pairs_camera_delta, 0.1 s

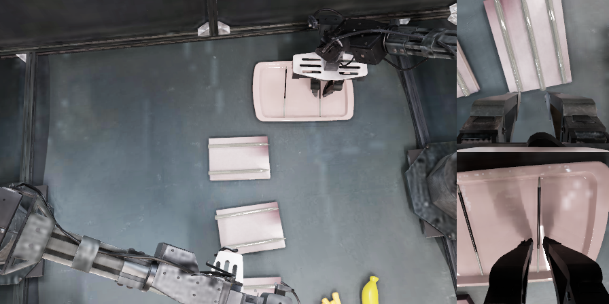R 208 -134 1017, 1 33 94, 100 5 -3, 9. L -14 272 838, 1 32 95, -17 93 -32, 28. Camera 937, -1 -32 -95

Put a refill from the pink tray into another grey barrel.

R: position x=+1 y=+0 z=+2 rotation rx=-0.2 ry=+0.0 rz=+0.2 grip=-1 | L: position x=-30 y=-4 z=+0 rotation rx=+0.1 ry=+1.2 rz=+3.6 grip=+1
